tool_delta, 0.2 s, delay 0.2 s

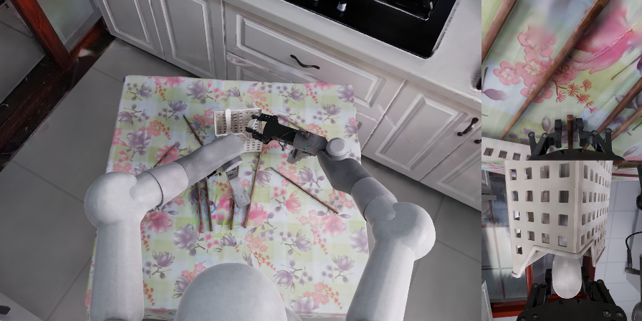R 46 1082 585, -90 13 41, -41 5 -91, 37. L -65 1230 494, -11 98 19, -86 0 -51, 19. Camera 1243, 0 92 40, 100 -1 0

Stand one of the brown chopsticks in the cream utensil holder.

R505501501500500500463 L501501504500500500499
